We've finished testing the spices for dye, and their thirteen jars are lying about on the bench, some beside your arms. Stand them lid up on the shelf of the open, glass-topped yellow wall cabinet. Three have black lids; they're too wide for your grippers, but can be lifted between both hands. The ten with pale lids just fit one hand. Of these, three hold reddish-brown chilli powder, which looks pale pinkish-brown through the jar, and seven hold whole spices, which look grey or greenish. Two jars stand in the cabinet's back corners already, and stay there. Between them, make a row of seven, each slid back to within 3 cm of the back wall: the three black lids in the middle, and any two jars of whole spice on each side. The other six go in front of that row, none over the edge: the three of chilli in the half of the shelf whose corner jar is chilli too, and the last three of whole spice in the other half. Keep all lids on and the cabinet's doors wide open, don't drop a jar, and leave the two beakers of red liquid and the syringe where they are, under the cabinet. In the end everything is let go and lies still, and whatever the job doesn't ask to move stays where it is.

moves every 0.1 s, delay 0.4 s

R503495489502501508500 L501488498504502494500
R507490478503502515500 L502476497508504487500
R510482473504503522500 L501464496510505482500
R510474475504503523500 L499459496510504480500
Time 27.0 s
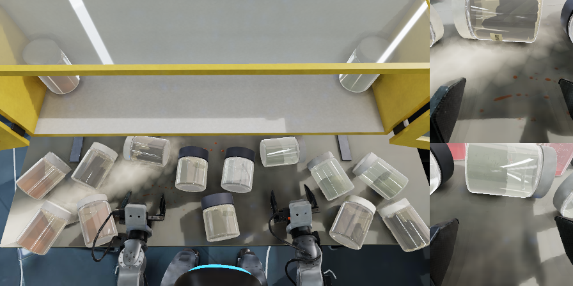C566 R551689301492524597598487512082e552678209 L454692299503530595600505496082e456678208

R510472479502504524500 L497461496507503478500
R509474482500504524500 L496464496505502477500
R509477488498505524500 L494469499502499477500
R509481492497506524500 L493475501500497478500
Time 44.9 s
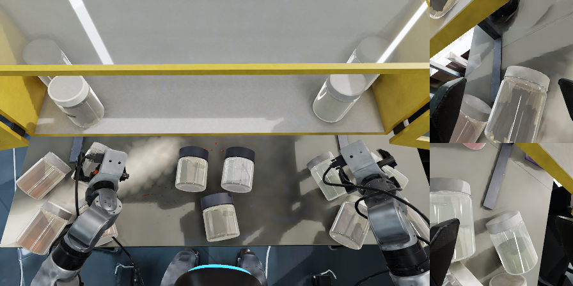C566 R589660310522567571578444529081e583628235 L428667317467541585578562501082e423650242

R529519495490498492500 L489515493486500503500
R529519495490497492500 L489514494487499504500
R522513496493499494500 L490510495491498503500
R519510497494499494500 L490508494492498503500
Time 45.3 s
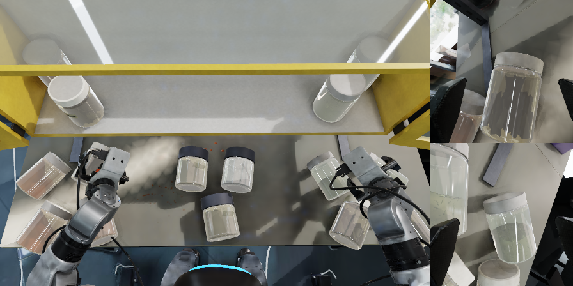C566 R596668307524575561571444541081e583629236 L427673316468554578576564487082e423647244

R517509498495499495500 L490506494493498502500
R518509498495499495500 L491504496494498502500
R516507497496500496500 L491504496495498502500e499490501
R514506498496500497500 L491503496495498502500e499489501
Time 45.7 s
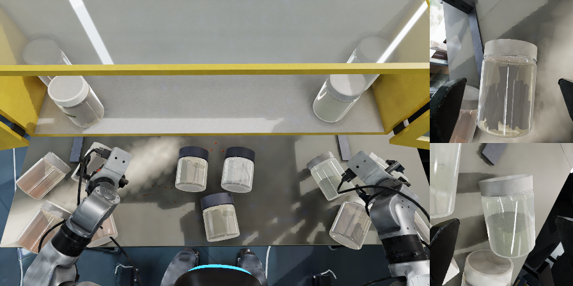C566 R602674306527580554565444551081e583631237 L426677315468562571573564477082e423645246

R513505498497500497500 L492503496496498501500
R512505498497500497500 L494505497496498500500
R512504498497500497500 L494503497496498501500
R511504498497501497500 L493501498497498501500
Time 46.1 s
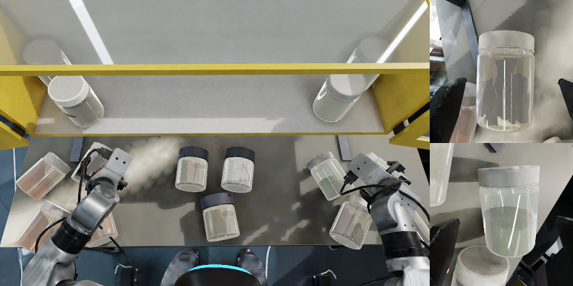C566 R606678305529582549561445557081e583632239 L425679314466567566571564472082e423643247

R509502498 L492500498498498501500
R507501498 L493499499
R506499498 L492497500
R506499499 L493497501
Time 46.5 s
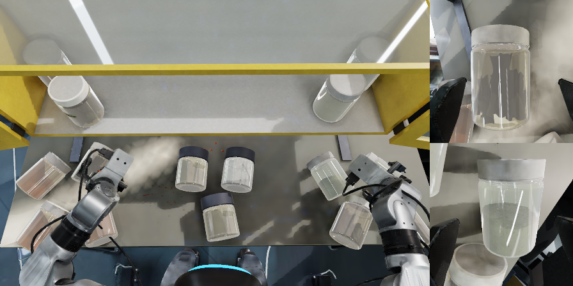C566 R608679305530583547558445560081e582633240 L426680313467569564571563468082e423641248

R505499499 L493497501
R506498499 L494497500
R504499499 L497498500
R502499499 L498498500
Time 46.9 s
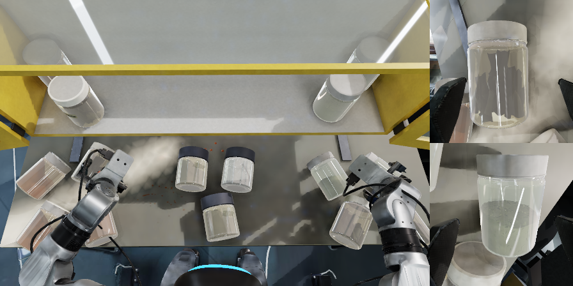C566 R609680305531583545558445561081e582633241 L425681313467571563571562467082e423641248

hold
hold
hold
R505506504501500500500 L501500505503499505500
